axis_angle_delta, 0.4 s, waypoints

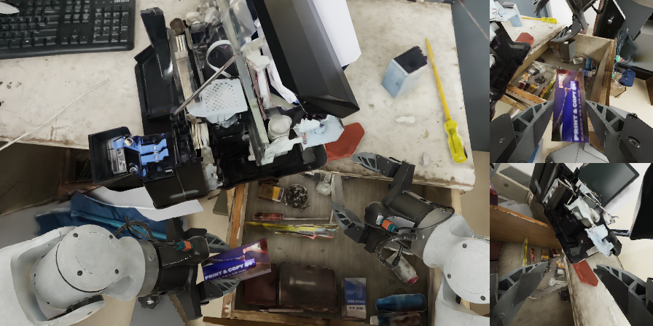R 409 -174 69, 60 64 -49, 76 -24 61, 79. L 256 9 46, 25 -67 -70, -92 -38 4, 45. Camera 98 -35 783, 42 5 -91, 12 -99 0

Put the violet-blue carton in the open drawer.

right position: 7.3 -2.9 -0.7; rotation: -0.16 0.90 0.40 25.8
left position: 4.0 -13.0 -5.5; rotation: 0.36 0.61 -0.71 6.2; gripper: 0.1
